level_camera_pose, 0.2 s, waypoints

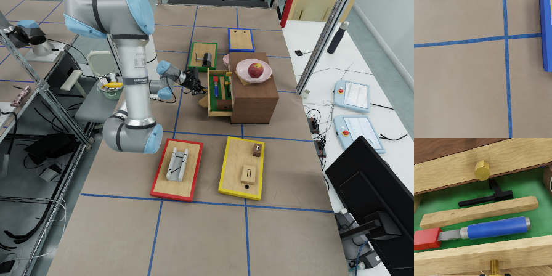R -10 918 1002, 70 69 19, 2 25 -97, 25. L 147 774 1955, -4 99 10, -13 10 -99, 88. Camera 1006, 1 82 57, 100 -1 0
R497730501570569519502525403025 L537694739496599510487510401088

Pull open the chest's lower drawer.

R493730501570569519501525403000
